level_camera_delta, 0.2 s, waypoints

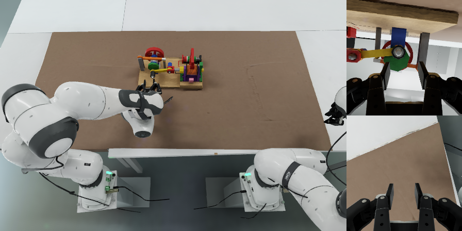R 695 918 404, -3 100 2, -39 1 -92, 38. L -145 954 640, 0 26 96, -99 10 -2, 46. Camera 1049, -2 91 42, 100 2 0

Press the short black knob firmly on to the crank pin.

R521488486498504495501 L514507510498503497499
